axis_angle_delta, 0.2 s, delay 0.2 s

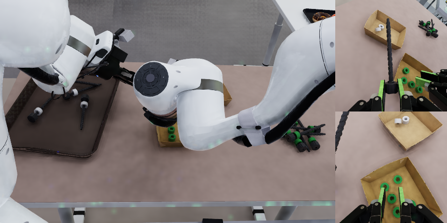R 429 83 64, 55 -24 -80, -41 -91 -1, 28. L 516 168 97, 7 -80 -60, -78 -42 47, 26. Camera -256 197 709, 73 -10 -67, -7 -99 8

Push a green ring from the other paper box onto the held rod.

right position: -0.5 0.4 0.0; rotation: -0.81 -0.50 -0.30 1.9; gripper: 2.8
left position: 0.0 0.0 0.0; rotation: -0.61 -0.41 -0.67 0.1; gripper: 0.0
